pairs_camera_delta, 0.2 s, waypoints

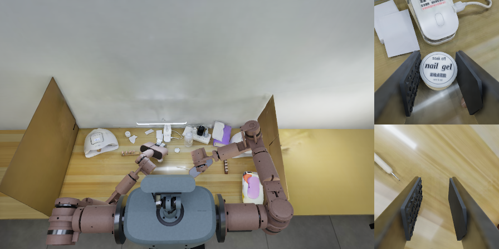R 79 258 1432, 2 14 99, 78 -62 7, 27. L -162 139 1532, 28 -14 95, 91 35 -21, 33. Camera 1380, 2 -55 -83

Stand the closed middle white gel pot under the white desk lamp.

R: position x=-31 y=-17 z=+2 rotation rx=-6.9 ry=-6.3 rz=-9.1 grip=-1 | L: position x=+3 y=+0 z=-2 rotation rx=+0.3 ry=+0.5 rz=-0.4 grip=-6
